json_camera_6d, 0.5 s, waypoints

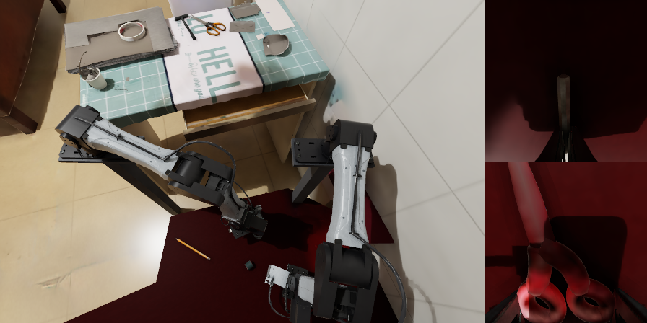R 182 450 830, 1 43 90, 29 -87 41, 60. L -18 270 917, -1 44 90, 38 83 -40, 6. Camera 957, 0 -43 -90
{"right": {"position": [0.182, 0.450, 0.830], "rotation": [-0.958, -0.255, 0.131, 0.286, -0.866, 0.411], "gripper": 0.060}, "left": {"position": [-0.018, 0.270, 0.917], "rotation": [0.924, -0.341, 0.175, 0.383, 0.833, -0.400], "gripper": 0.006}}

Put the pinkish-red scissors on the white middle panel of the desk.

{"right": {"position": [0.182, 0.448, 0.831], "rotation": [-0.958, -0.255, 0.131, 0.286, -0.866, 0.410], "gripper": 0.051}, "left": {"position": [-0.018, 0.270, 0.917], "rotation": [0.923, -0.341, 0.176, 0.384, 0.833, -0.399], "gripper": 0.002}}
